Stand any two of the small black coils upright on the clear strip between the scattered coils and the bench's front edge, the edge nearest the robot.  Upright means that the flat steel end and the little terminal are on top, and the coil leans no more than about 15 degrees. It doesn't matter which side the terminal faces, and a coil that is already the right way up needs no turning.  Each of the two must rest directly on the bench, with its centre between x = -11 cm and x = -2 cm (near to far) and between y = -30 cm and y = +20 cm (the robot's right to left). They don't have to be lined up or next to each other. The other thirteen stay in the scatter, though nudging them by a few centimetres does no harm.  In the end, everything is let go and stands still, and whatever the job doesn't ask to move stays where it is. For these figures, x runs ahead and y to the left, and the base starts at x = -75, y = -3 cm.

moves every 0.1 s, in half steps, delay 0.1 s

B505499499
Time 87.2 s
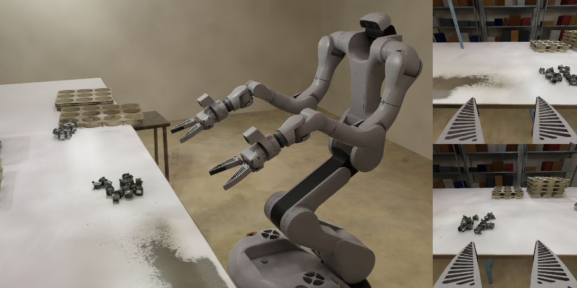C520 R456667736416543468464499593119e606646782 L499670627416543467464501593119e648647676 E500530

B510497502
B514496503
B518495503
B520494504
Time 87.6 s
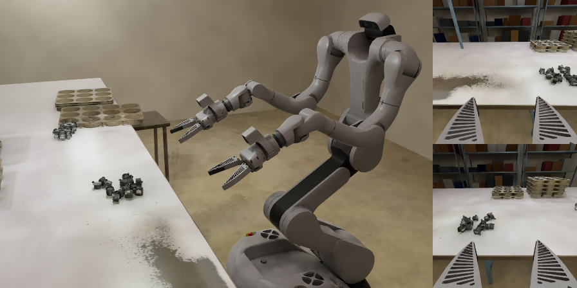C520 R454667735416543468464499593119e604646781 L497670627416543467464501593119e647647675 E500530

B521494504
B521494504
B522494504
B521494505
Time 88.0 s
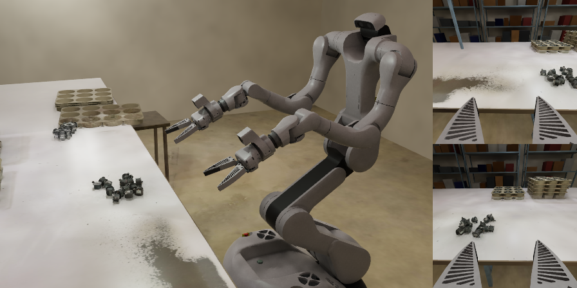C520 R450667734416543467463499593119e600646781 L493670626416543466463501593119e643647675 E500530

B521494505
B521494505
B521494504
B522494504
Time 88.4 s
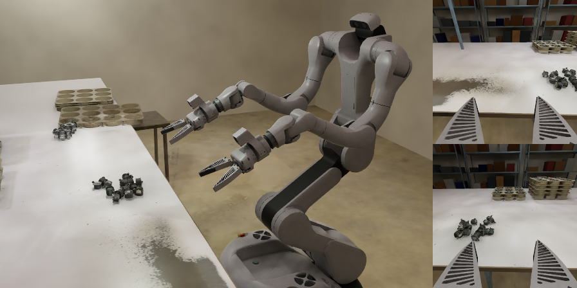C520 R444667731416543466462499593119e594646780 L489670624416543465462501593119e638647675 E500530

B522494504
B522493505
B522493505
B521493505
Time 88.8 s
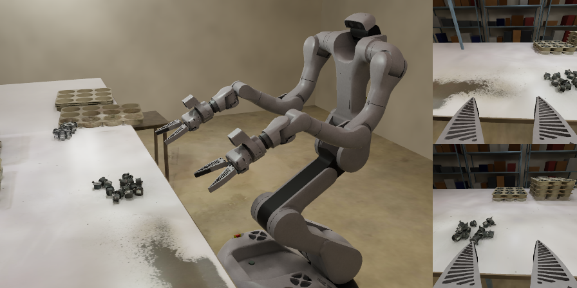C520 R439667729417543465461499592119e589646779 L485670622417543465461501592119e634647674 E500530

B521494504
B521494504
B521494504
B522494504
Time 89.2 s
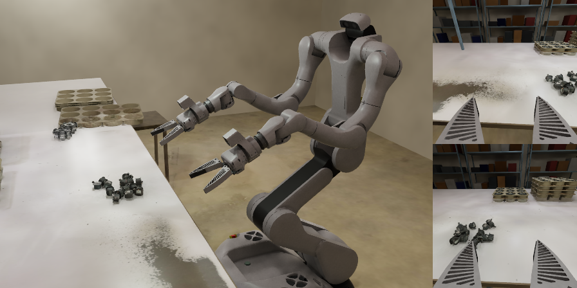C520 R435667727417543465461499592119e583646779 L481670621417543464461501592119e629647674 E500530

B522494505
B522494505
B521494505
B521493504
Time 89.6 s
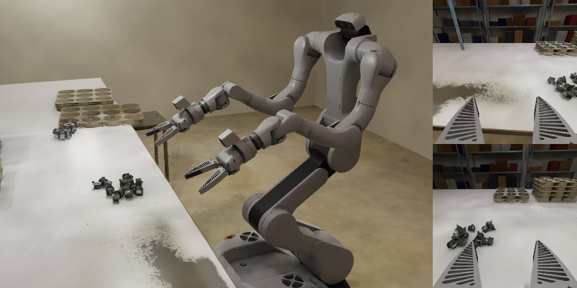C520 R430667725417543464460499592119e578646778 L477670619417543463460501592119e625647674 E500530

B521493504
B521493504
B521494505
B522494505
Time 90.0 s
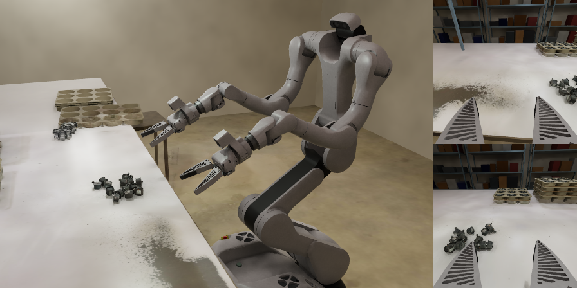C520 R425667723418543463459499591119e573646777 L473670617418543463459501591119e620647673 E500530

B522494505
B522494504
B521493504
B521493504
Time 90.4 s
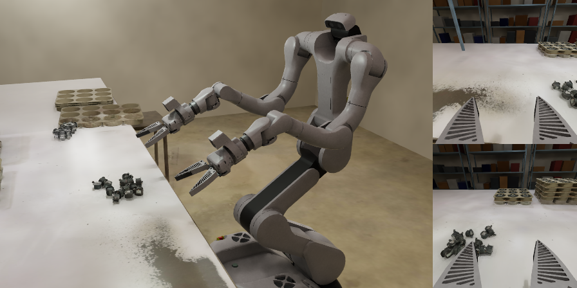C520 R420667721418543463458499591119e567646776 L469670616418543462458501591119e616647673 E500530

B521493504
B521494505
B521494505
B522494505
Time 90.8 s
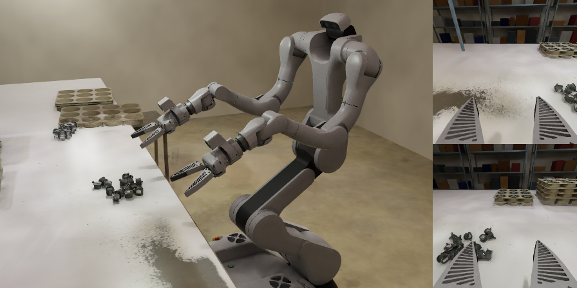C520 R415667719418543462457499590119e562646775 L465670614418543461457501590119e611647672 E500530

B522494504
B522494504
B521493504
B521493505
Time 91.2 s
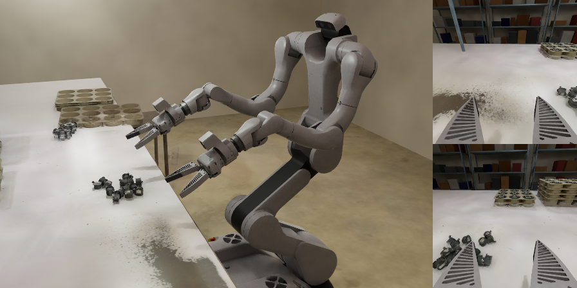C520 R410667716419543461457499590119e557646774 L461670612419543460457501590119e607647672 E500530

B521493505
B521494505
B521494504
B521494504
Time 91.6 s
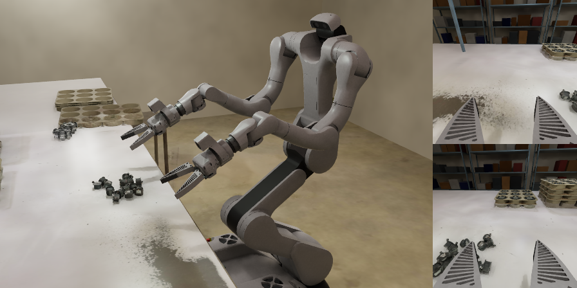C520 R406667714419543460456499590119e551646774 L458670610419543460456501590119e603647671 E500530

B521494504
B522494504
B522493504
B522493505
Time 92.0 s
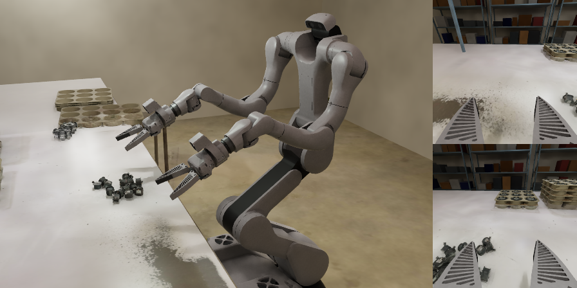C520 R401667712419543460455499589119e546646772 L454670608419543459455501589119e598647671 E500530

B521493505
B521493505
B521494504
B521494504
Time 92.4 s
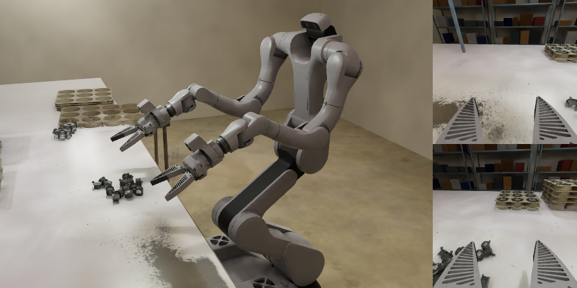C520 R396667710420543459454499589119e541646771 L450670607420543458454501589119e594647670 E500530

B521494504
B521494505
B521494505
B521493505
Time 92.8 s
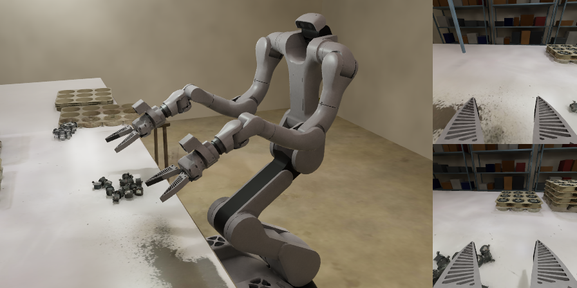C520 R391667707420543458453499589119e536646770 L446670605420543458453501589119e590647669 E500530

B522493504
B522493504
B522493504
B522494504
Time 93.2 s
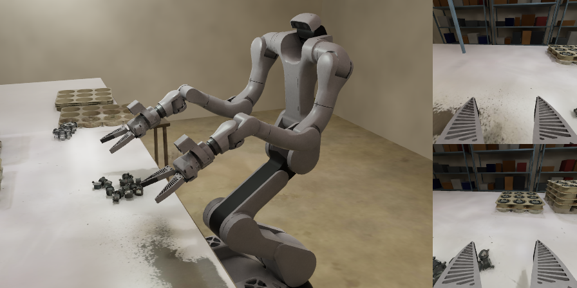C520 R387667705420543458453499588119e530646769 L442670603421543457453501588119e585647669 E500530

B521494504
B521494505
B516495504
B512496502
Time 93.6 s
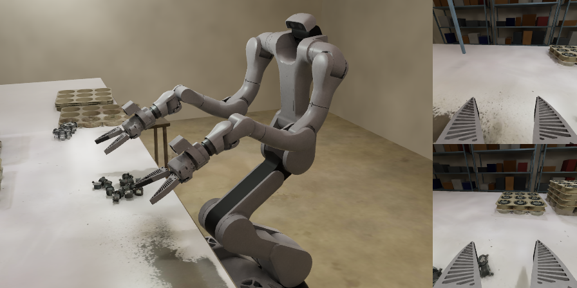C520 R382667702421543457452499588119e526646768 L438670601421543456452501588119e581647668 E500530

B507497501
hold
hold
hold
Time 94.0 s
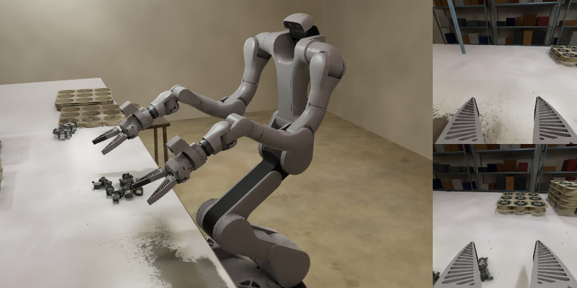C520 R381667702421543457452499588119e523646767 L437670600421543456452501588119e579646668 E500530

hold
R501502498502498496495 L500504530503506495495
R504504497505496491495 L501508560504512489495
R500498496505496491493 L500508562504512489493
R503500490504496493493 L501506560502510492493
R507504488504496493493 L500506566501508494493
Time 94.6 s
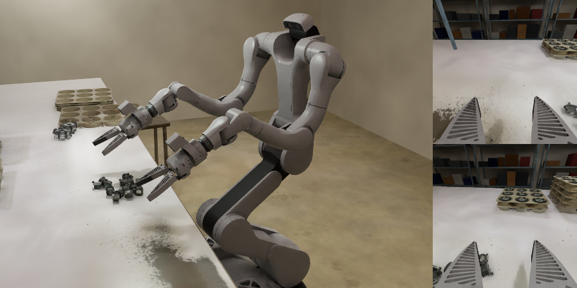C520 R381668702424548457450499587108e520644767 L437672612421549463459502591108e579647668 E500530

R509506487505496491493 L501512573504508493493
R506502489504496493493 L503510549503504495493
R507502488503496495493 L504508548500502496493
R510508485506496494493 L502510563501504494493
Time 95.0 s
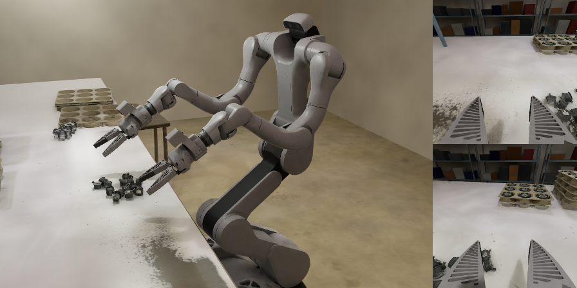C520 R383670700427553457448499586097e518642766 L438673623422552467462502593097e578647671 E500530

R514510483507496492493 L502514576503506495493
R508504489503496495493 L502508547502504496493
R507506488503496495493 L503510549502504496493
R510512485504496493493 L500510562501504494493
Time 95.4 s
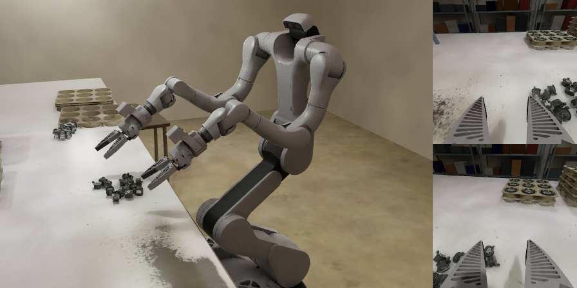C520 R385672698430557457446498584085e516641764 L438675635422555470466502594084e578649676 E500530

R512512482505496491493 L500514575503504495493
R510506485504498493493 L501510548502502496493
R510506482503496495493 L503510549502504496493
R512512482504496493493 L501512560500504496493
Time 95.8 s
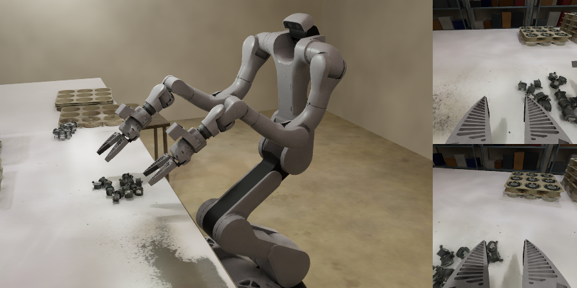C520 R387675696434562457445498583073e514639763 L437677647423557473468502595073e577649681 E500530

R512516482505496491493 L501514573501504494493
R509508484503496495493 L500510550502502496493
R507508483503496495493 L500508550502504496493
R509514484505496491493 L499512561501504494493
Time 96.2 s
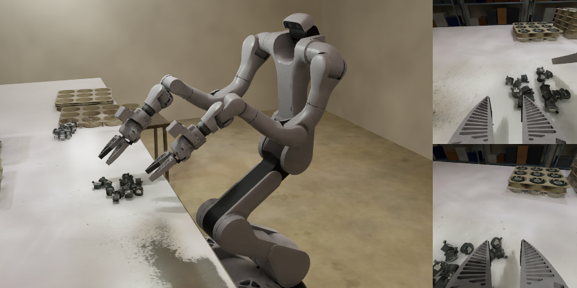C520 R389678693438566458443499582061e512637761 L437679659424560476471502596061e576650686 E500530

R508514482505496491493 L499514572503506495493
R506506485503496495493 L500514550502504496494e497500510
R506508485503496495500 L501518548501504494500
R504512484504496493500 L498520558502506492500
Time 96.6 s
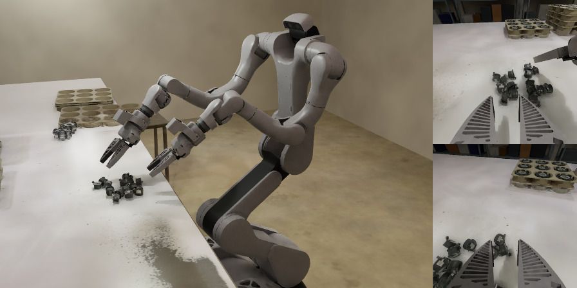C520 R390681691442570458441499581051e509634759 L437681671425562479474502597052e574649690 E500530

R502512483505496491500 L494516565504506493500
R501508487504498493500 L495510550502504496500
R500504488503498495500 L492512539500506496500
R499504490 L493516530501506494500e483492489
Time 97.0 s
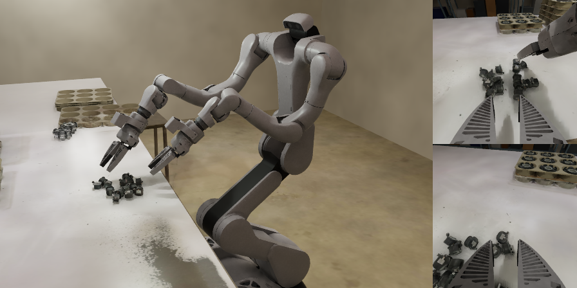C520 R390684689446574460440499580051e506630757 L436684682426565483478501598052e572649692 E500530

R499502490502496496500 L490512526501506494500
R499502490 L493510517500504496500
R497498494501498498500 L494510515500504496500
R498500495 L495508518
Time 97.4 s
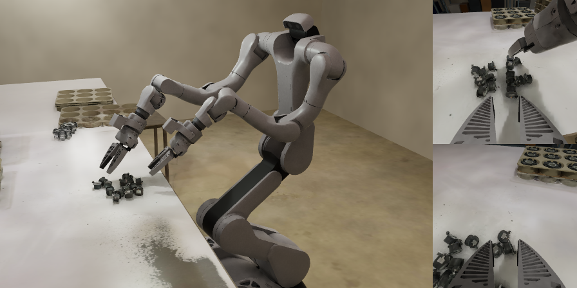C520 R390685688448575460439499579051e504628756 L435686686428568485481501598052e570647691 E500530

R497498494499498497500 L493504517502504496500
R497498494 L494504515e488492484
R496496495501500498500 L495504513502504496500e490494481
R498498495 L496506503
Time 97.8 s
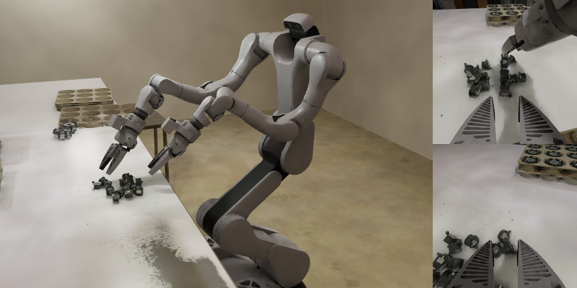C520 R390686688449576460438500579051e503627756 L434687689429569488484500599052e568646690 E500530

R498496495 L496504503
R499496497
R499494497
R499496497
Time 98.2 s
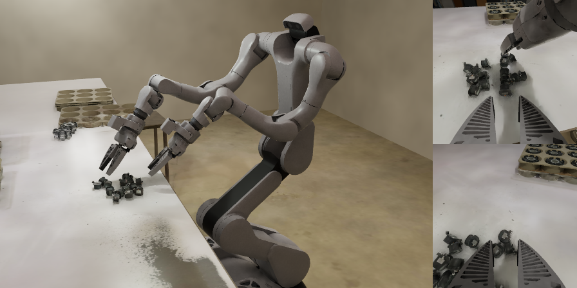C520 R390686687449576460438500579051e503626755 L434688689429570488484501599052e567646689 E500530

R499496497
R498496499
hold
hold
hold
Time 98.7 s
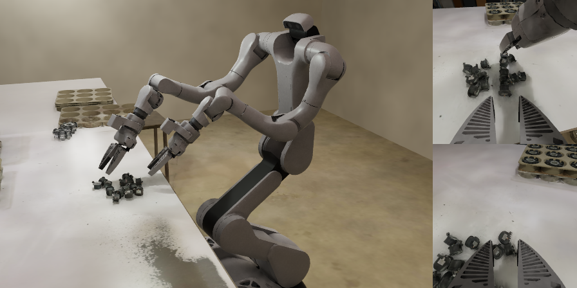C520 R389685687449576460438500579051e502625755 L434688690429570488484500599052e566646689 E500530

hold
R488522489501498498500 L481518494500496500500
R474544477 L461538488500494500500
R468542476 L460540485
R472532476 L466534483
R478524479 L473526487e481486472
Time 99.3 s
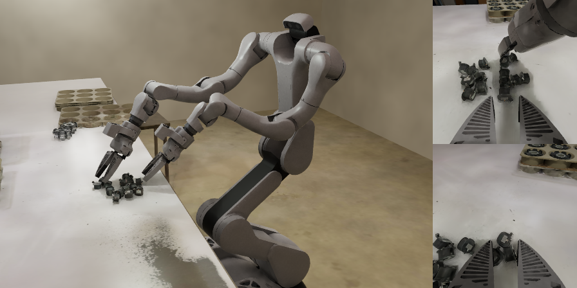C520 R385695684450577460438500578051e499620753 L427695688430570487482500598052e564644688 E500530

R482518483 L477520487e484486471
R485510485 L485516482
R488506489 L488512489
R493500492500500500495 L493508496500500500495
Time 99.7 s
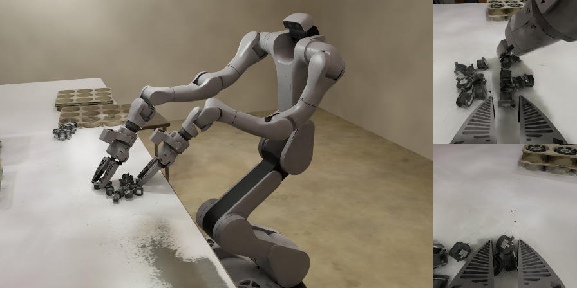C520 R382698682450577460438500578051e497615750 L423698687430570486481500598052e561642685 E500530

R496498495500500500495 L498502499500500500495
R496496495499500502493 L500500500500500500493
R497496496499500502493 L500500500500500500493e499498490
R499500497500500500493 L500500500500500500493e499498490
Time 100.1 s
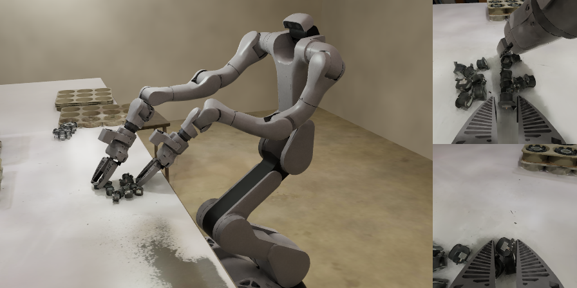C520 R381697681450577460438500578039e496613749 L423698688430570487482500598041e561642684 E500530

R503504499500500500493 L500500491498498499493
R499498497499500502493 L502502496500500500493
R501502498500500500493 L501502498500500500493
R504506502501500498493 L501502498500500500493
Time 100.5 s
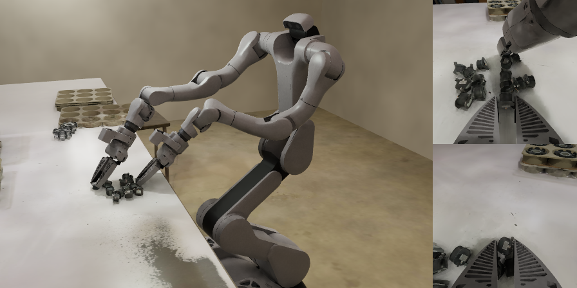C520 R381697680449576460438500578033e496613749 L423698686429570486481501598034e561642683 E500530

R504506502501500498495 L501502503500500500495
R504506502501500498495 L501502503500500500495
R504484502501500498507 L499480502501500498507
R503464504 L500460500
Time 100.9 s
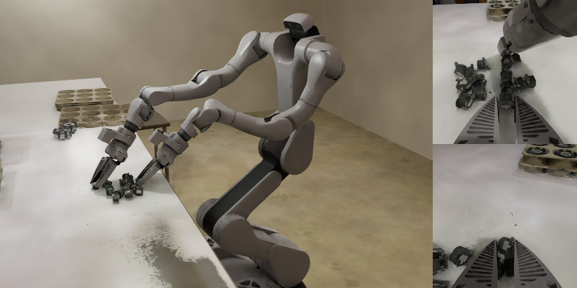C520 R382696681450577460438500578032e496613749 L423698687430570486481501598034e560641684 E500530

R498434499 L497428501
R500422500 L496414503
R498446499 L495442504e484488491
R494474499 L495476504e493494487
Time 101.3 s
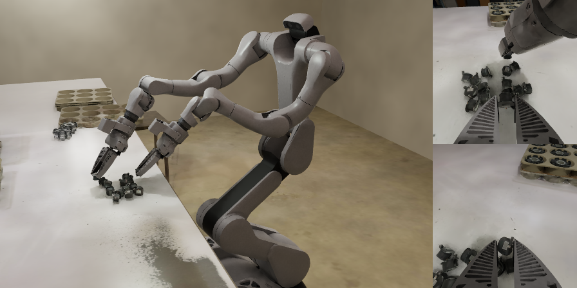C520 R382685681450577461438500578032e496613750 L423685688430570487481500598034e558639684 E500530

R496494500 L499496490
R496494500 L498496495
R496494498 L499496497
R496492498 L498496499
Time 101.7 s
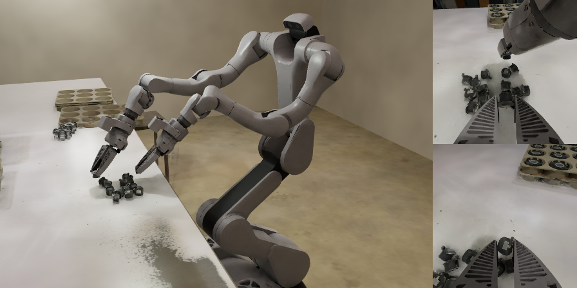C520 R382685681450577461438500578032e496613750 L423685687430570486481500598034e557639683 E500530

R496494498
R498496499
hold
hold
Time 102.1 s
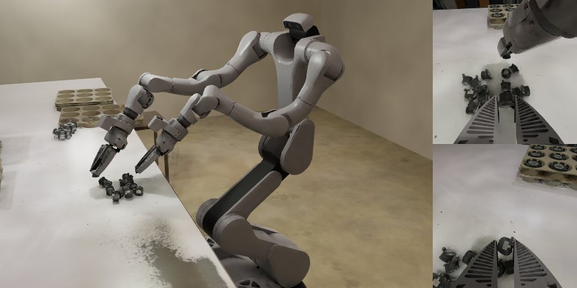C520 R382684681450577460438500578032e496615751 L423685687430570486481500598034e556636679 E500530

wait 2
R513494514500496500500 L500500500466534495500
R527490526500492500500 L500500500433566489500
R540504543502492501500 L502502467419576485500
R546510548503494499500 L497492448418574487500
R549514548501494498500 L491482445417574489500
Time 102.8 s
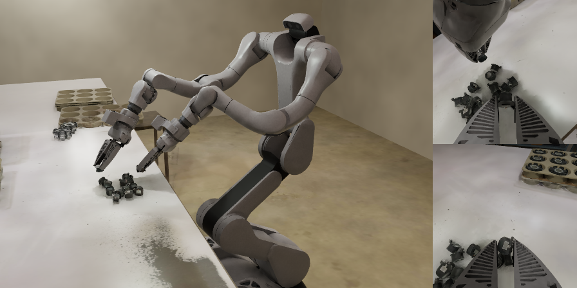C520 R388680686452576457434500575032e498623757 L425688692431572490536545582034e549620662 E500530

R547514547 L483470452418576491500
R548518549503496499500 L475460459420578492500e441312470
R549518548 L471454470421578493500e446324502
R544514565504496500500e475528623 L468448480421580493500
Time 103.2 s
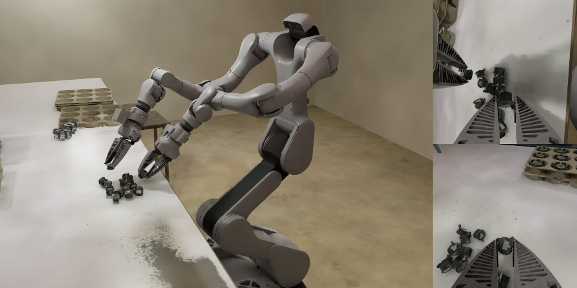C520 R396680691454576454431502573032e499632770 L426690686432573488571569515034e538589654 E500530

R549516577506496501500e489530620 L472456496422582492500
R549520577506496501500e503528607 L483458498441554486500
R540522568 L493460492460524485500
R539522553502498501500 L508468482467514484500
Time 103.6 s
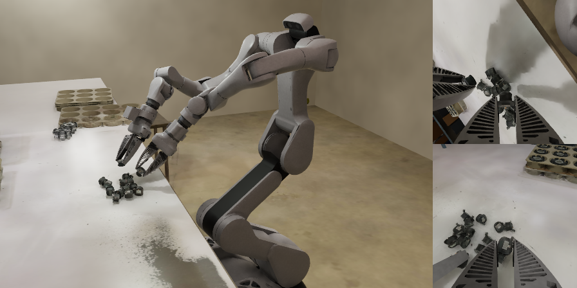C520 R405681703454576454429500571033e498636788 L424684685435574484573555460034e532568662 E500530

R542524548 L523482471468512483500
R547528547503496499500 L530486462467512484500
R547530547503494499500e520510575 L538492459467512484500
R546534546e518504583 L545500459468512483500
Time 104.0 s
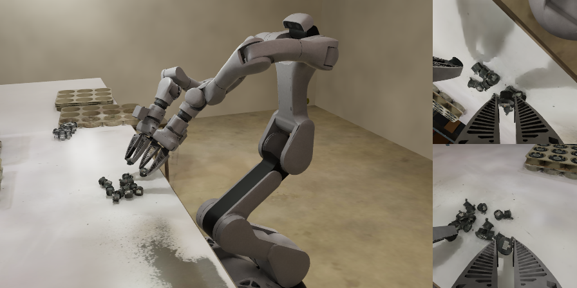C520 R414684710456576452427501568033e503640799 L432683677443577471575535444029e530559670 E500530

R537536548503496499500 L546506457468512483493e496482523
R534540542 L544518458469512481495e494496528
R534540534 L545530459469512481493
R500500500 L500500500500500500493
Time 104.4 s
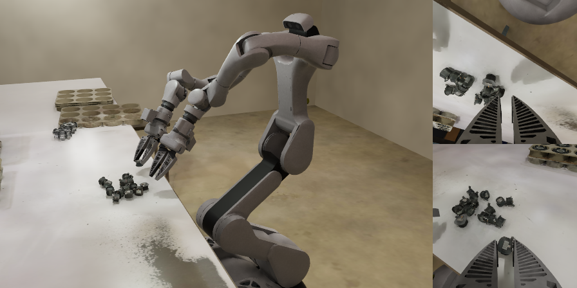C520 R420690718457576452426500567033e506640810 L441687667451576459573511433022e529557674 E500530

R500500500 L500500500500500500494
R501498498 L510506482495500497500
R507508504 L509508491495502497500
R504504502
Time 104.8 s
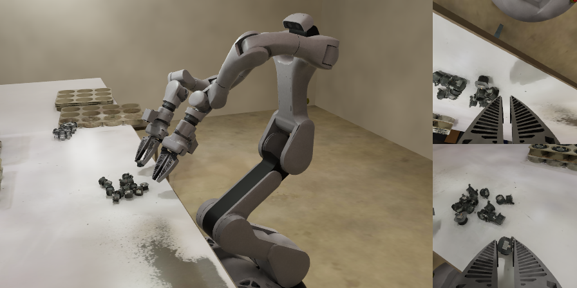C520 R420689718457577452426500567033e506640811 L441687667450577459573512433015e529557676 E500530

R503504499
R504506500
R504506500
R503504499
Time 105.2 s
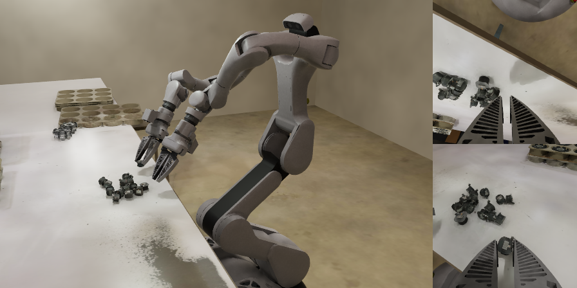C520 R420689718457577452426500567033e506640811 L441687668450576459573512433015e529557676 E500530

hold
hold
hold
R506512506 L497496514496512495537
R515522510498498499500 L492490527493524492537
